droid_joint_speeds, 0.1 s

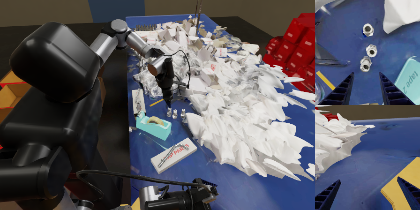R joints -10 -11 -3 -115 -18 44 -96, 535 -222 109, 95 15 -27, 15 -99 0, 103. L joints 85 130 86 -111 91 59 49, 403 306 109, 27 -2 -96, -10 -100 0, 48. Camera 281 -384 778, 5 71 -70, 100 -6 1

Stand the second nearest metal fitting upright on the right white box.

[0.00, 0.00, 0.00, 0.00, 0.00, 0.00, 0.00, 0.00, 0.14, 0.10, -0.09, 0.04, -0.18, -0.21, -0.09, 0.54]
